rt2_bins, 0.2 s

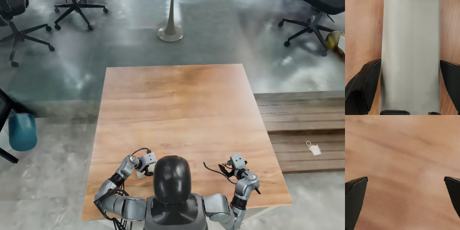R 241 -269 95, 74 34 -58, 40 -92 -2, 82. L 249 109 15, 13 -56 -82, -96 -28 4, 67. Camera -144 22 1073, 57 -2 -82, -2 -100 1

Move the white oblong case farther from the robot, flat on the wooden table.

0 128 128 128 128 128 128 0 128 127 126 128 128 128 173
